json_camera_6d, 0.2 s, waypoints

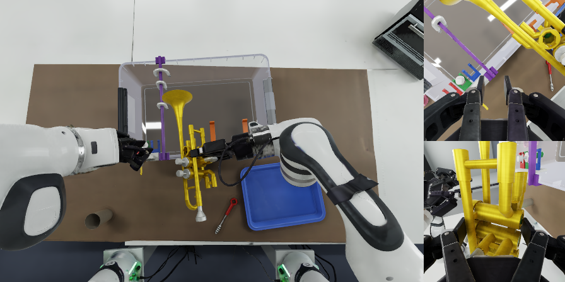R -47 47 583, -96 22 15, 21 27 94, 76. L -187 19 549, 35 0 94, 74 62 -27, 30. Camera 891, 1 -13 -99
{"right": {"position": [-0.047, 0.047, 0.583], "rotation": [-0.165, -0.939, 0.302, 0.207, 0.267, 0.941], "gripper": 0.076}, "left": {"position": [-0.187, 0.019, 0.549], "rotation": [0.579, -0.787, -0.215, 0.739, 0.617, -0.271], "gripper": 0.030}}

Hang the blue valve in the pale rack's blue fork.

{"right": {"position": [-0.047, 0.047, 0.583], "rotation": [-0.166, -0.939, 0.303, 0.207, 0.267, 0.941], "gripper": 0.036}, "left": {"position": [-0.166, 0.035, 0.526], "rotation": [0.697, -0.628, -0.347, 0.546, 0.778, -0.311], "gripper": 0.029}}
